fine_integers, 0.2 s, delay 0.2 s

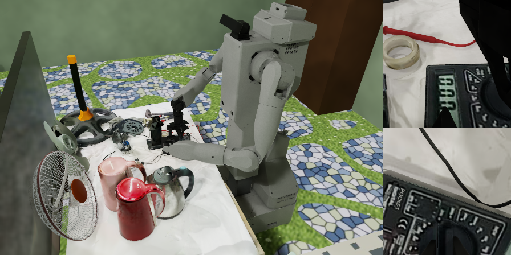R 360 -164 41, -2 21 -98, 100 7 0, 12. L 420 -153 40, -31 -86 -41, -94 35 -1, 0. Camera 793 1271 1131, -27 -78 -56, -94 33 0
36038,-16354,4110,-20258,-21831,-2158,1185,42027,-15327,4046,11859,-17115,7747,0

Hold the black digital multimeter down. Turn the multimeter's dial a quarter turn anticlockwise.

36093,-16339,4007,-18690,-23206,-1908,0,42008,-15264,3552,12063,-17123,7675,0
